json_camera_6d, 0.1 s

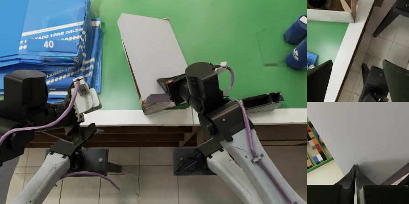R 27 -65 646, -38 -49 78, 26 76 60, 0. L -158 39 586, 72 -8 69, 37 88 -29, 83. Camera 796, 0 -32 -95
{"right": {"position": [0.027, -0.065, 0.646], "rotation": [0.886, -0.435, 0.160, 0.263, 0.756, 0.600], "gripper": 0.000}, "left": {"position": [-0.158, 0.039, 0.586], "rotation": [0.591, -0.460, -0.663, 0.369, 0.885, -0.286], "gripper": 0.083}}

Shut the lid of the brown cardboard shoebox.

{"right": {"position": [0.026, -0.056, 0.685], "rotation": [0.921, -0.368, 0.132, 0.247, 0.810, 0.531], "gripper": 0.000}, "left": {"position": [-0.158, 0.039, 0.588], "rotation": [0.593, -0.467, -0.656, 0.369, 0.882, -0.294], "gripper": 0.084}}
